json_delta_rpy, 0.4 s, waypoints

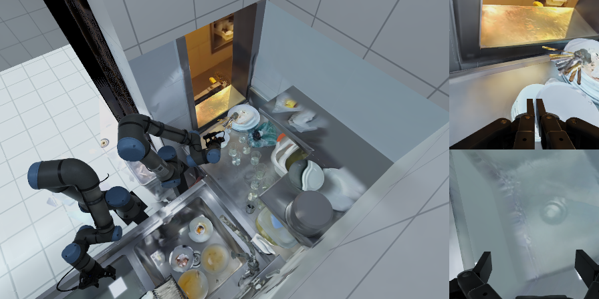R 263 -515 428, 45 -10 -89, -44 -89 -12, 88. L 137 486 542, -52 60 -61, 54 78 31, 5. Camera 755 -151 1900, -33 39 -86, 75 66 1

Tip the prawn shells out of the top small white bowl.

{"right": {"position": {"x": -0.1, "y": 0.1, "z": -0.1}}, "left": {"position": {"x": -24.8, "y": 15.5, "z": -5.2}, "rotation": {"roll": 0.3, "pitch": -0.9, "yaw": 0.0}, "grip": 0.00}}
